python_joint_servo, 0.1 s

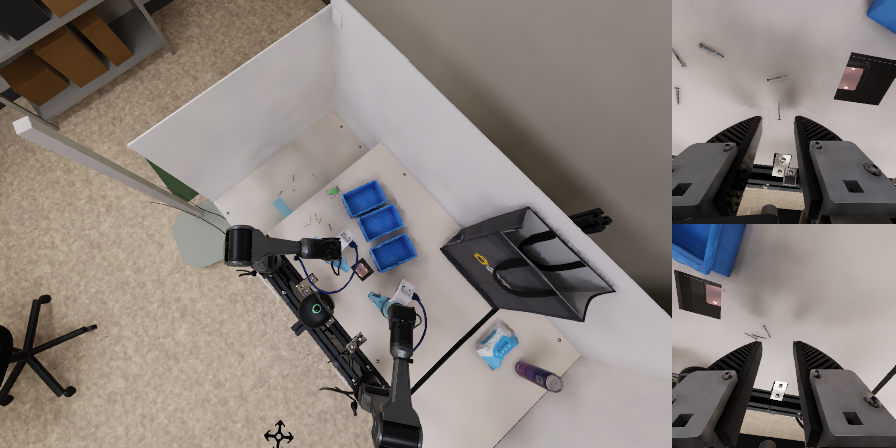R joints 39 88 -59 -1 63 25, 217 -109 216, 3 2 -100, 26 -97 -1, 41. L joints -38 83 -45 0 58 -46, 178 149 185, -2 2 -100, 12 -99 -2, 41. Camera 130 71 1247, 13 15 -98, 77 -64 1
right.servo_j([0.677, 1.538, -1.030, -0.017, 1.092, 0.438])
right.gripper.move(0.041)
left.servo_j([-0.668, 1.454, -0.793, 0.008, 1.008, -0.795])
left.gripper.move(0.041)

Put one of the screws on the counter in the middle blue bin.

right.servo_j([0.697, 1.604, -1.063, -0.014, 1.086, 0.451])
right.gripper.move(0.040)
left.gripper.move(0.040)
